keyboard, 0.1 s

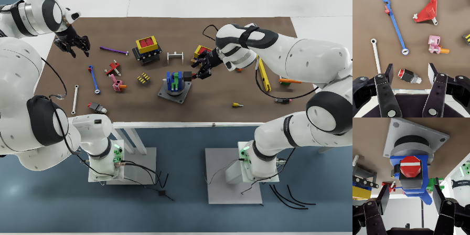R 73 819 635, -70 72 -1, 0 -1 -100, 67. L -456 718 658, 4 100 1, 100 -4 5, 58. Camera 982, -2 91 42, 100 2 0

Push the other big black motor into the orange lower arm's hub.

-
